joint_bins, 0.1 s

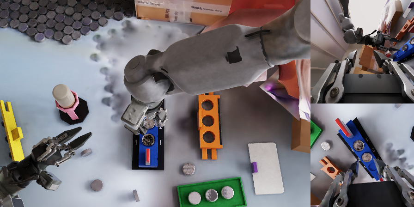R joints -135 -76 82 97 28 -21 -51, 399 3 77, 0 0 -100, 64 77 0, 50. L joints 156 19 -66 -97 49 -25 -79, 351 172 240, 31 -92 23, -4 -26 -96, 52. Camera 118 44 1002, 34 -7 -94, -20 -98 0

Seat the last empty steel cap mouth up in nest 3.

131 136 126 144 127 121 133 147 128 128 128 128 128 128 128 153
